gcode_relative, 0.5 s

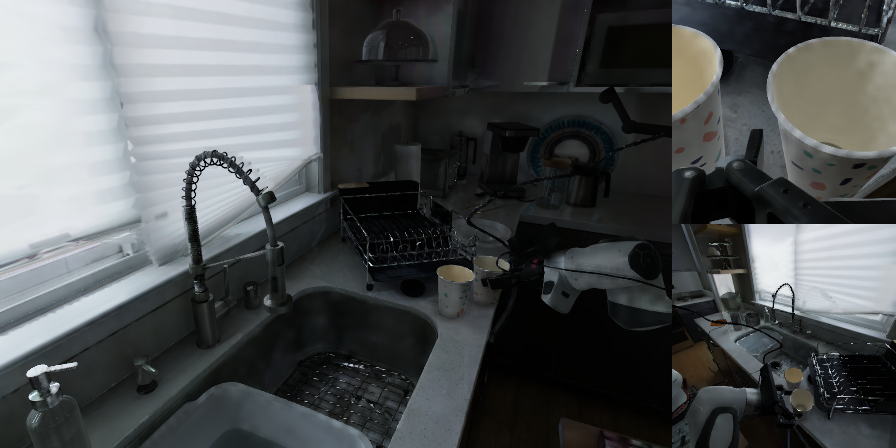R 430 334 79, 47 72 -50, 84 -55 0, 88. Camera -532 315 566, 84 41 -36, 44 -90 -1

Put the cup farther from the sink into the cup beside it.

G91 G1 X5.8 Y8.4 Z-6.3
